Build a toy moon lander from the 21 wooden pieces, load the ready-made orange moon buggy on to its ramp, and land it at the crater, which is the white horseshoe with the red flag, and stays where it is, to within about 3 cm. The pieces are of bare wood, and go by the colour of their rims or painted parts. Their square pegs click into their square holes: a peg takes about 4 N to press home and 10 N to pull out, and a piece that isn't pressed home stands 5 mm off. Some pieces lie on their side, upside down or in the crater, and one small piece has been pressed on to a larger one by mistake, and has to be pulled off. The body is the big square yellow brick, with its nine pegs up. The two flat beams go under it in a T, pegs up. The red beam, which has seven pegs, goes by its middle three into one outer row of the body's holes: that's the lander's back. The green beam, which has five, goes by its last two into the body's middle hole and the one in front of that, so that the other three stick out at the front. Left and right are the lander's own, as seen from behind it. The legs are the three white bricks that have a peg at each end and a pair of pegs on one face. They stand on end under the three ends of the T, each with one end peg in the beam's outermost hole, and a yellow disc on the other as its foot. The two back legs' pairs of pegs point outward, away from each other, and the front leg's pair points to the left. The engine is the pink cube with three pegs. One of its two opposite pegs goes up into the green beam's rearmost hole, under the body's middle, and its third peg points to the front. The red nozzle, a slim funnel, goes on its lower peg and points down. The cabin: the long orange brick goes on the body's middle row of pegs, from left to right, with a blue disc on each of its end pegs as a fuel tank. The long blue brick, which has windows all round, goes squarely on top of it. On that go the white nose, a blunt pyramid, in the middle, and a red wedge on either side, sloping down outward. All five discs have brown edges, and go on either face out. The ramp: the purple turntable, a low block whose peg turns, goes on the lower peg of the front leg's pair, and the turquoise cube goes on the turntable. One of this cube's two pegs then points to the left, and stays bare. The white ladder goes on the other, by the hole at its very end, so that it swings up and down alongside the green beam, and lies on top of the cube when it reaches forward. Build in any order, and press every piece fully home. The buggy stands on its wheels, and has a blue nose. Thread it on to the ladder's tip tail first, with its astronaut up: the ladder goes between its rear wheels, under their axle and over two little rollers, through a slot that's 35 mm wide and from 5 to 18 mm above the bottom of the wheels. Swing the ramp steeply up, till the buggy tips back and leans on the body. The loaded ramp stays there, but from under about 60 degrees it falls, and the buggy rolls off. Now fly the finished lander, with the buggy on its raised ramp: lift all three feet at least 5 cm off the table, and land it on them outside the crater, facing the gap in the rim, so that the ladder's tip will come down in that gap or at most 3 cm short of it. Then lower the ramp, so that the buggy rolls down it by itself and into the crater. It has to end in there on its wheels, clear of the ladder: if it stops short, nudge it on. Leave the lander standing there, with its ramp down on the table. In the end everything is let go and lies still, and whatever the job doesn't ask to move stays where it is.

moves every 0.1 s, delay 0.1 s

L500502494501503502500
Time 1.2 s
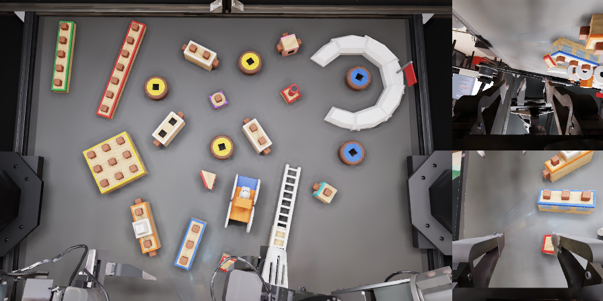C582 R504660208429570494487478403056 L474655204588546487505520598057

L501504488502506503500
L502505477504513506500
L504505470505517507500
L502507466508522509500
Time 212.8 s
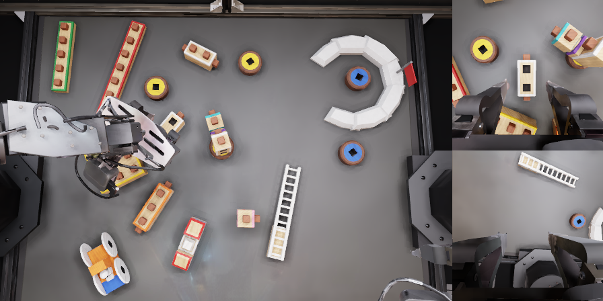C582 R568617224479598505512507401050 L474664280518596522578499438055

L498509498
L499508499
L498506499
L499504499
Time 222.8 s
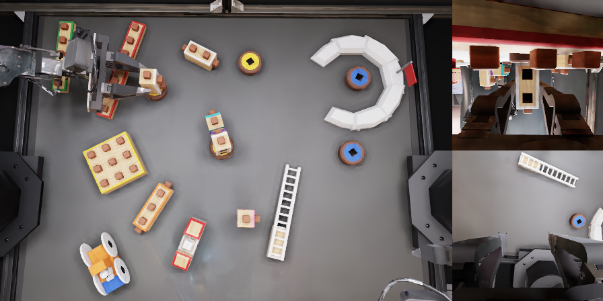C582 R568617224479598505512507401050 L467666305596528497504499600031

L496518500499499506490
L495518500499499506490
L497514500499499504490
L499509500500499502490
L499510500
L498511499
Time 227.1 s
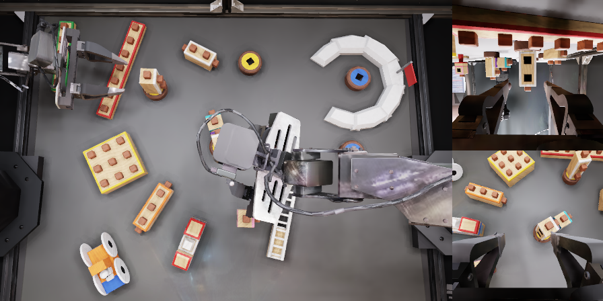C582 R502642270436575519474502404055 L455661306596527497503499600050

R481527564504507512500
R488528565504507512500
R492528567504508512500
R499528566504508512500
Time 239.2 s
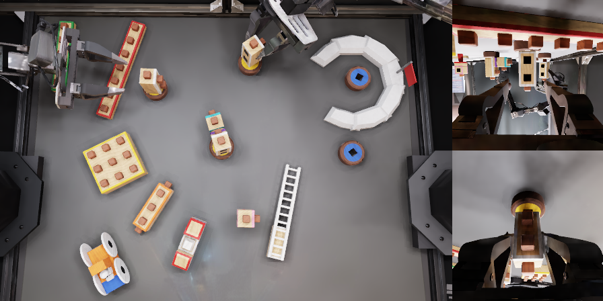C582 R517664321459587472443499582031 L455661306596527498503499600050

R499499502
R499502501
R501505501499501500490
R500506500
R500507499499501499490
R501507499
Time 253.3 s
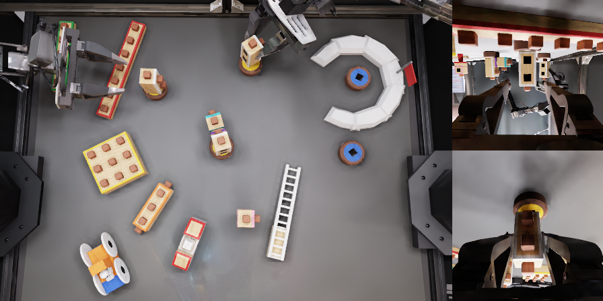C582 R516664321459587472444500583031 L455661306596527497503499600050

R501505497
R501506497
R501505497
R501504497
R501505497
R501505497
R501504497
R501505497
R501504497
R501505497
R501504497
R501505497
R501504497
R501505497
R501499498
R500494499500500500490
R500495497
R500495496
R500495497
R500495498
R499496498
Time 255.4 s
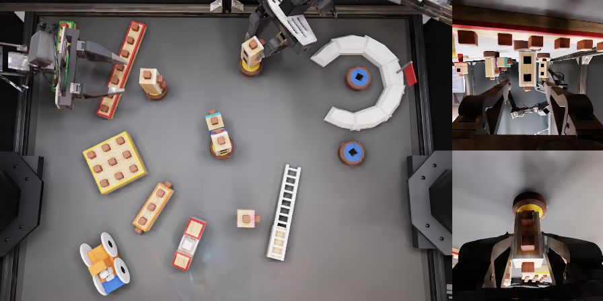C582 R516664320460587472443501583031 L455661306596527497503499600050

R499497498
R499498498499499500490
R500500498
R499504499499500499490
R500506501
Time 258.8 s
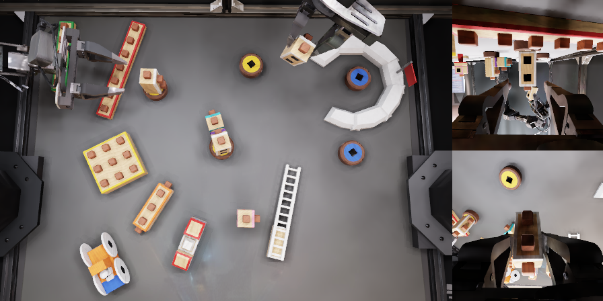C582 R534636309467592482413477544031 L455661306596527497503499600050

R504491498503497501490
R502492500
R500494500
R500494501
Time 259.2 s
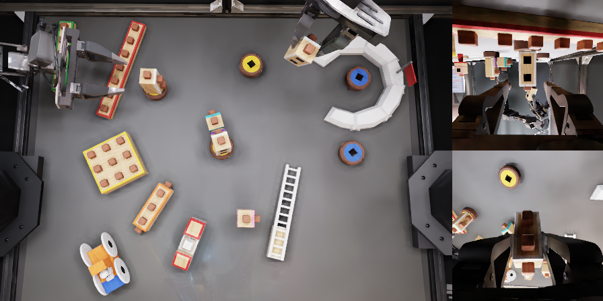C582 R535635308467593482412477542031 L455661306596527497503499600050

R500494501
R500494501
R500495501
R500496501
R500498501
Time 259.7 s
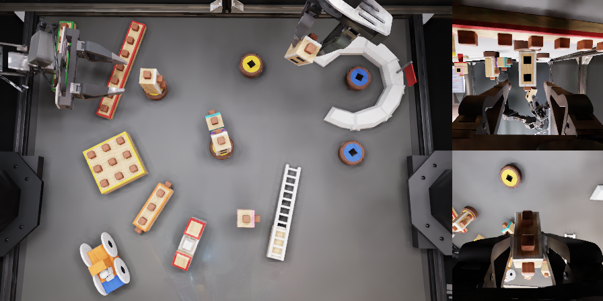C582 R535634308466593483412476541031 L455661306596527497503499600050

R500498502
R499498502
R500499501
R500499502
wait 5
R497503502498504500490
R493505503497507501490
R488513506494513501490
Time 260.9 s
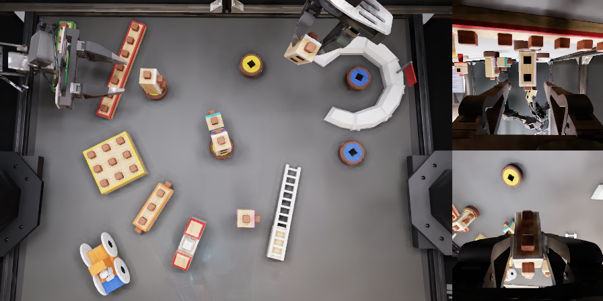C582 R534633308465592483414475543031 L455661306596527497503499600050

R484519508491517500490
R481527512487522500490
R477531514485526500490
R477532517485528500490
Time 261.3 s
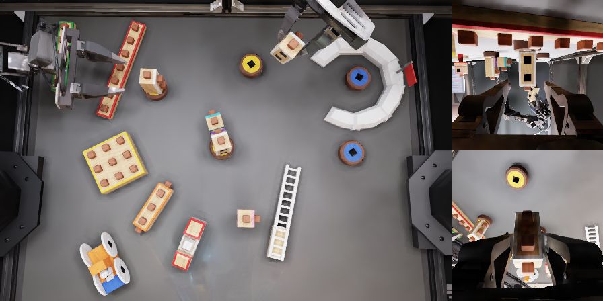C582 R527639312459589482428481567031 L455661306596527497503499600050

R479532517485528500490
R483531515487525500490
R485531513488523500490
R488531510489519499490
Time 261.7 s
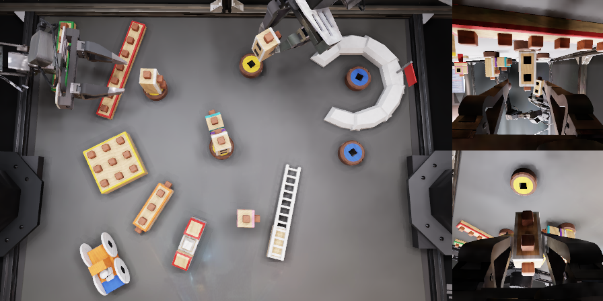C582 R519647317452586482453492588031 L455661306596527497503499600050

R492535508490516499490
R496533504493510499490
R500533502494507498490
R502528499496504498490
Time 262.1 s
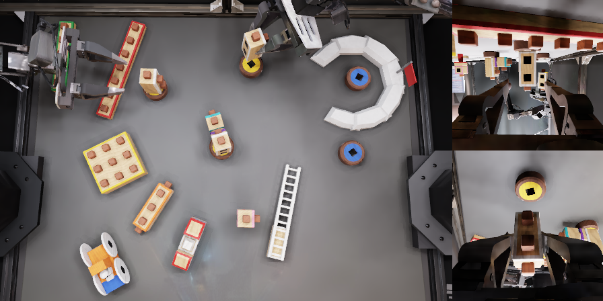C582 R516656320450585483465498593031 L455661306596527497503499600050

R504526498497502498490
R505521498498502498490
R504518497498501498490
R504515496497501498490
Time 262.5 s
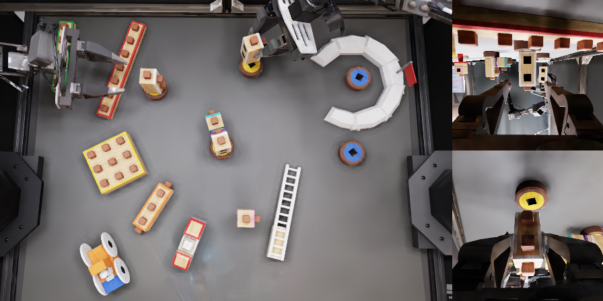C582 R516660320450585484466498594031 L455661306596527497503499600050

R504512496497500498490
R504511496497500498490
R504510496
R504509496
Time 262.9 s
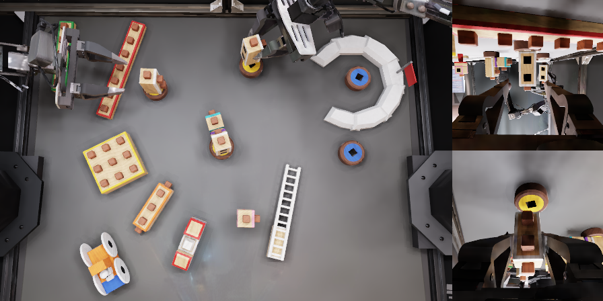C582 R516661320450585483466499594031 L455661306596527497503499600050

R504509497
R504507498
R502505498
R501503498
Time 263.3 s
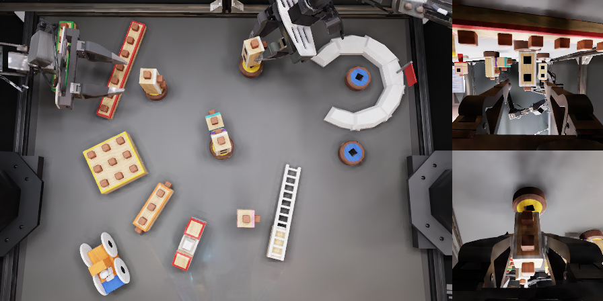C582 R517663320451585482467501594031 L455661306596527497503499600050

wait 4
R501501500
R501500501
R501501501
hold
R500503501
R501506500
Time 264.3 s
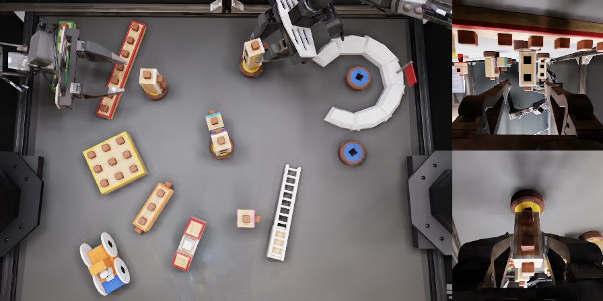C582 R517664319451585481467502594031 L455661306596527497503499600050

R501505500
R501505500500500499490
R502507499
R502506499
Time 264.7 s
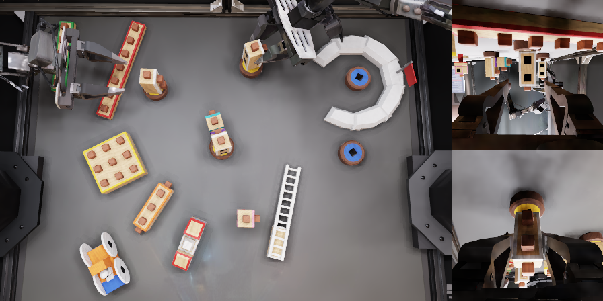C582 R517664319450585481467502594031 L455661306596527497503499600050

R502506500
R502506500
R502506499
R502506499
R502507499
R502506500
R502506499
R502506500
R502506500
R502506499
R502506499
R502506500
R502506499
R502506500
R502501501
R501496501501500500490
R501496503
R500496503
R501497501
R500497502
R501500501
R501502500500499499490
R501504500
R502507500
R501506500
R501506500
R502506500
R502506500
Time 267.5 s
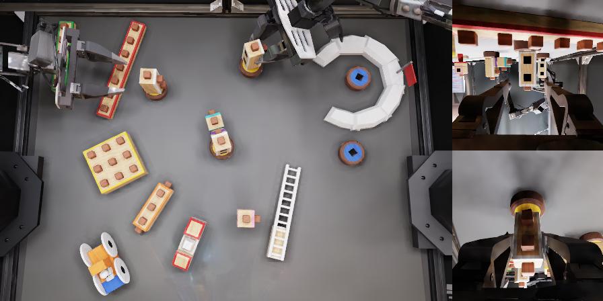C582 R517664319451585481466501594031 L455661306596527498503499600050

R502507500
R502506500
R502506500
R502506500
R502505500
R501506499
R501506499
R501506499
R502505500
R502506500
R501505499
R501506499
R502506500
R502505500
R502506500
R501506499
R502506500
R501501501
R500496502501500500490
R501496502
R500496502
R500497502
R500497503
R501499502
R501502502500500499490
R501504501
R501507500
R501506501
R502506500
R502506501
R501506501
R502507500
R501506500
R502506500
R501506500
R502507500
R502506501
R502506500
R501506500
R501505501
R501507500
R501505501
R501506500
R502506500
R501501500
R500497499500500500490
R499497499
R500496500
R500496500
R500497500
R500496500
R500496500
R499496500
R499496500
R499497500
R499497501
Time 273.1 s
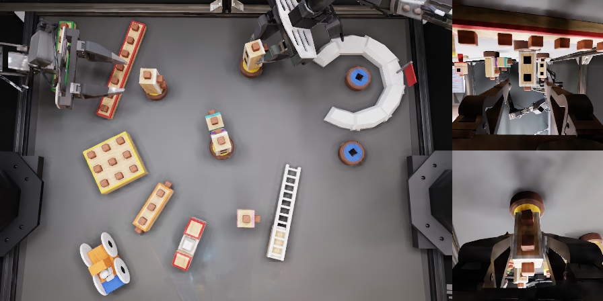C582 R517664319451585481466501594031 L455661306596527498503499600050

R499496501
R499497500
R499497501
R498497501
R499498500
hold
R499498501
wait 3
R500499502
R501500502
R501501502
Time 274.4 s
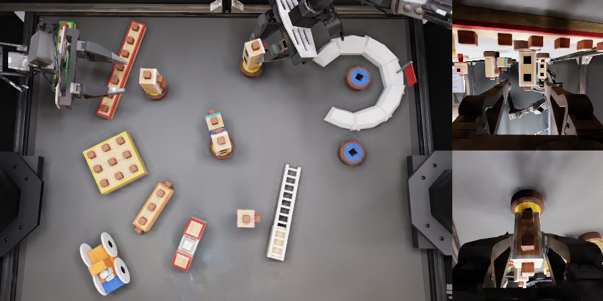C582 R517664319451585481466501594031 L455661306596527498503499600050

R500502501
R501505501
R501506500
R502508500499500499490
R503511499
R503511499
R503511498
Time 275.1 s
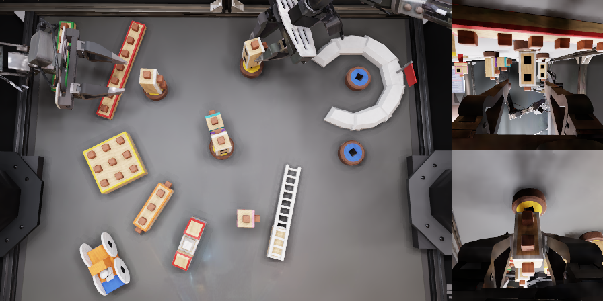C582 R517663320450585482466500594031 L455661306596527498503499600050

R503510498
R504511497498500498490
R504511497498500498490
R503511497498500498490
R503509498
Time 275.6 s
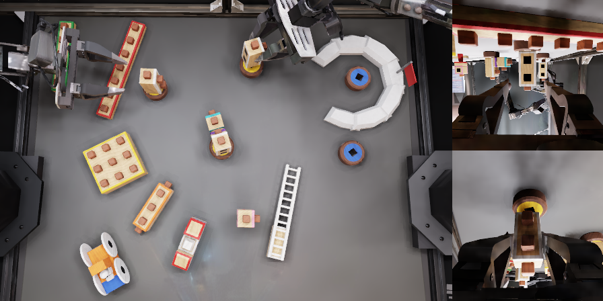C582 R517664320451585482466501594031 L455661306596527498503499600050

R503507499
R502506499
R502505498
R501505499
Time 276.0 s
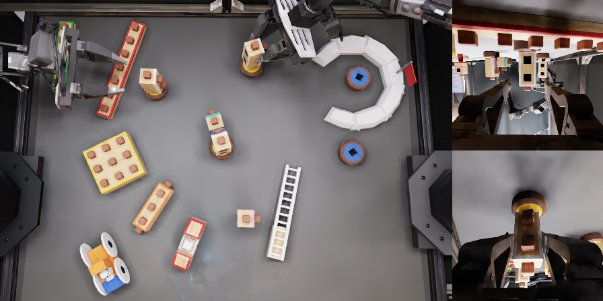C582 R517664319451585481467501594031 L455661306596527498503499600050

R502505499
R502505498
R502505499
R501505499
R501504499
R502505499
R501505499
R501504500
R501504499
R502505499
R501504499
R501504499
R501504499
R501504499
R501504499
R502504500
R501499501
R500494501501500500490
R500495498
R500495496500499500490
R499495496
R499495498
R500496498
R499496498
R500498498
R500500497500499499490
R500502497
R500505497499499498490
R501505497
R501505497
R501505497
R501506497
R500504497
R501505496
R501504497
R501505497
R500504497
R500504497
R501505497
R500504497
R501505496
R500504497
R500499498501499500490
R499494498
R500495498
R499495497
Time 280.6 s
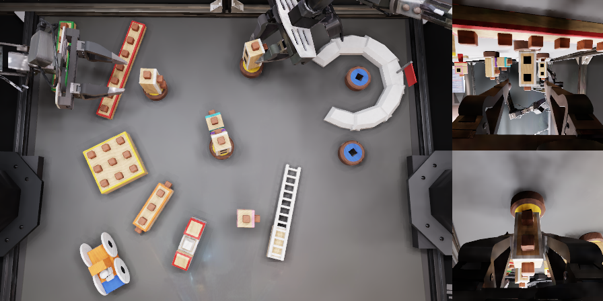C582 R517664319451585481466502594031 L455661306596527498503499600050

R499496498
R499496498
R499499498
R499500498
R500503498500499500490
R499505497499499499490
R499504497
R500505496
R500505497
R500505496
R500505496
R500505496
R500505497
R500505497
R500505497
R500505497
R500505497
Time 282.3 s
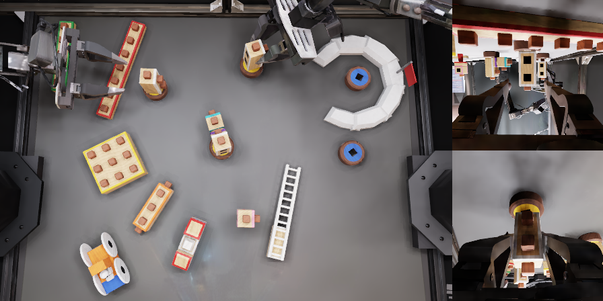C582 R517664319452585481466502594031 L455661306596527498503499600050

R500505497
R500505498
R499504497
R499497497
R499489498
R502475495502495500490
R504460494506492502490
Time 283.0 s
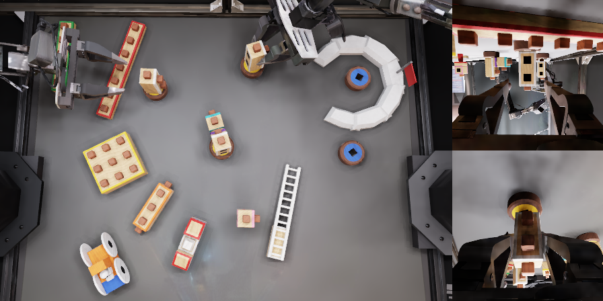C582 R519664317455586478464505593031 L455661306596527498503499600050

R509446490513484504490
R514439486518477506490
R518448482518476505490
R518456483517478504490
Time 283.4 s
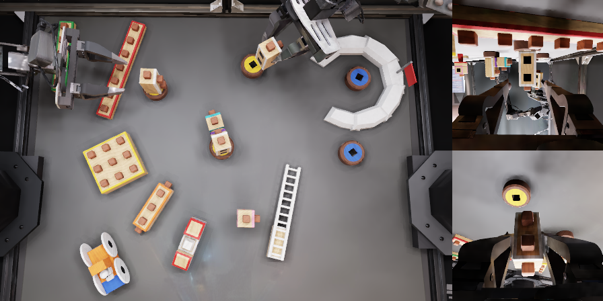C582 R525649313457588481443490582031 L455661306596527498503499600050

R516466485514481503490
R513471487512484503490
R511475489510487503490
R509477491509489503490
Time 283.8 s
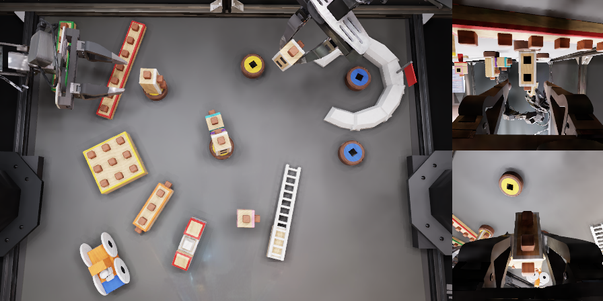C582 R532641309460590485428479566031 L455661306596527498503499600050

R506481492508491503490
R504484494507492503490
R502486495505494503490
R500487497504495503490
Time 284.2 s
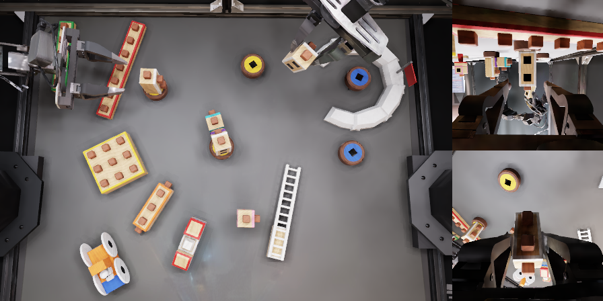C582 R535637306461591487422475557031 L455661306596527498503499600050

R498489498503497503490
R497491499502499502490
R497491501502500502490
R497492500502500503490
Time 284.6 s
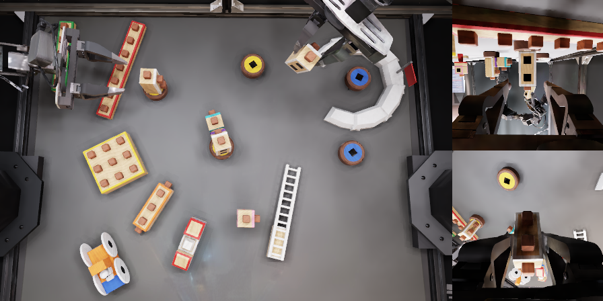C582 R536637306461591487421475556031 L455661306596527498503499600050

R496491501502500503490
R495491501502500503490
R496493501
R496495500
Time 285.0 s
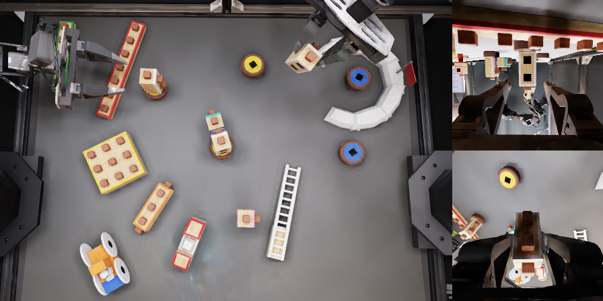C582 R535636306460591487421473555031 L455661306596527498503499600050

R498497501
R498497502
R499498501
hold
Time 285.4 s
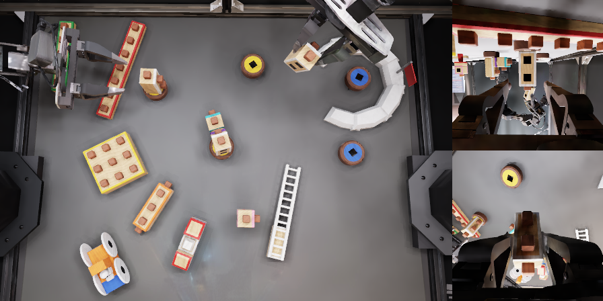C582 R535635306459590488422472555031 L455661306596527498503499600050

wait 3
R497502502499504500490
R495504503498508500490
R491509507496515500490
R488514508494519500490
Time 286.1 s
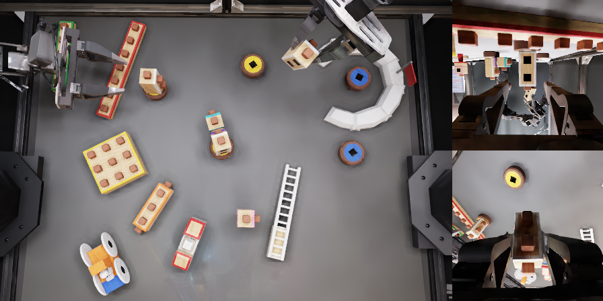C582 R533635308457590491427471562031 L455661306596527498503499600050

R485522509491526500490
R483528510488531500490
R483530511487534500490
R483531511487534501490
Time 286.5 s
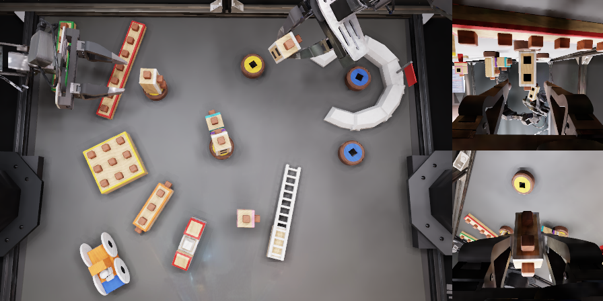C582 R525640313452588499460479589031 L455661306596527498503499600050

R486530511488533501490
R488529510488531501490
R491529508488528502490
R492528507489525502490
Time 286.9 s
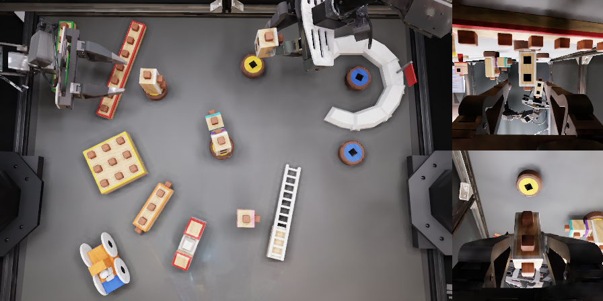C582 R520646317449586506493490599031 L455661306596527498503499600050

R494530505491521501490
R496532503491518501490
R498533501494513500490
R501534499495509499490
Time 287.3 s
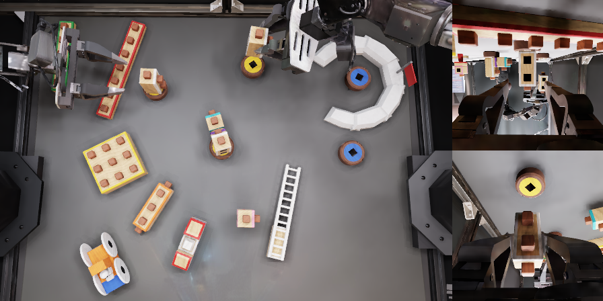C582 R517653320448585510516498599031 L455661306596527498503499600050

R503531498496505499490
R504529497497503498490
R505524496497502498490
R505522495497501498490
